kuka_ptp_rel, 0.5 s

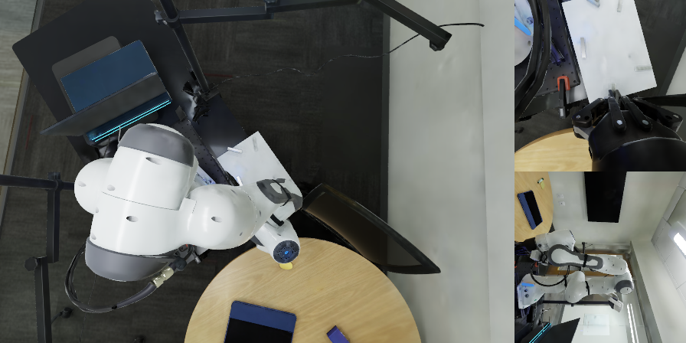R joints 30 1 10 -165 35 152 23, 203 211 56, -30 10 -95, 28 96 1, 10. Camera 162 189 1067, -10 6 -99, 57 82 -1

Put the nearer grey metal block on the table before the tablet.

PTP_REL {A1 -11.47, A2 7.20, A3 -11.33, A4 9.37, A5 -9.49, A6 -4.46, A7 -7.42}
GRIP(0.4)
